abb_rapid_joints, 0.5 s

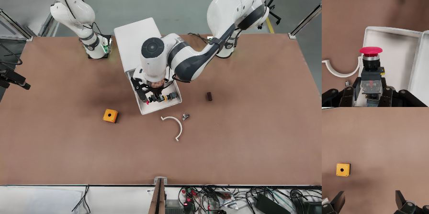R joints -4 -3 0 -95 2 98 1, 568 -557 462, 7 1 -100, -9 -100 -2, 85. L joints -32 42 -25 -60 17 100 10, 527 -8 274, 1 -3 -100, -88 -47 1, 36. Camera 826 28 938, -33 -2 -94, 0 100 -2
T_ROB_R: MoveAbsJ [-4.2,-2.6,0.0,-95.3,1.9,97.8,1.2], vmax, fine, tool0;
T_ROB_R: g_MoveTo 85.0;
T_ROB_L: MoveAbsJ [-31.7,42.4,-25.1,-59.6,17.0,100.5,10.0], vmax, fine, tool0;
T_ROB_L: g_MoveTo 35.9;

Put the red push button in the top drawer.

T_ROB_L: MoveAbsJ [-31.1,41.9,-25.7,-59.5,15.3,99.0,10.4], vmax, fine, tool0;
T_ROB_L: g_MoveTo 0.0;
